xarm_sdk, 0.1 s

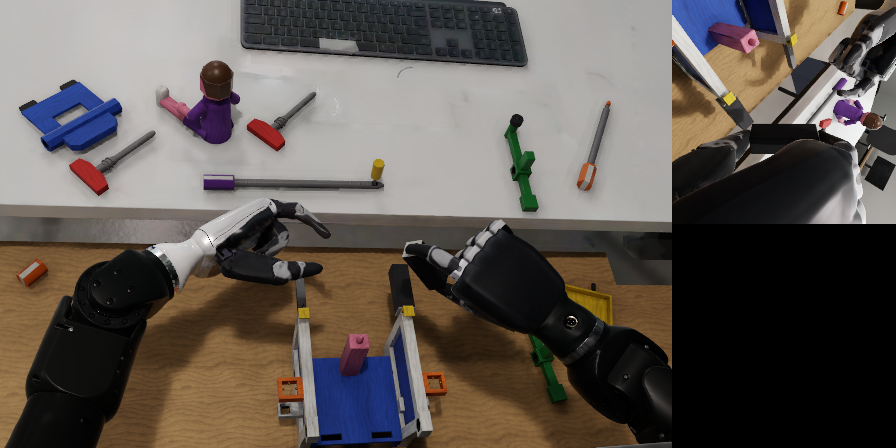R 414 -4 72, 46 61 -65, 19 65 74, 57, tips -22 79 169, -24 151 176, -27 102 120, -46 104 116, -64 103 111. L 429 109 70, -18 -98 -11, 98 -18 -1, 36, tips -6 88 165, -5 143 176, 7 99 121, 26 105 118, 44 109 116. Camera 8 192 713, 57 -13 -81, -2 -99 14
right.set_servo_cartesian([413.6, -4.2, 71.8, 131.2, 10.6, 151.9])
right.set_gripper_position(514)
right.move_thumb(-22.2, 79.0, 169.5)
right.move_index(-23.7, 151.0, 176.1)
right.move_middle(-27.0, 101.9, 120.4)
right.move_ring(-45.6, 104.1, 115.9)
right.move_little(-63.9, 102.5, 111.1)
left.set_servo_cartesian([429.2, 108.7, 70.3, -176.7, 83.5, 83.2])
left.set_gripper_position(325)
left.move_thumb(-5.8, 88.0, 165.2)
left.move_index(-5.1, 143.2, 175.9)
left.move_middle(6.6, 99.2, 121.5)
left.move_ring(25.7, 105.5, 118.1)
left.move_little(44.3, 108.6, 115.7)

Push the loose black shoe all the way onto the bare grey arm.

right.set_servo_cartesian([414.1, 5.9, 78.0, 126.2, 9.9, 151.9])
right.set_gripper_position(111)
right.move_thumb(-22.2, 78.8, 169.5)
left.set_servo_cartesian([430.1, 76.5, 81.0, -199.0, 85.9, 58.1])
left.set_gripper_position(385)
left.move_index(-5.0, 143.1, 175.8)
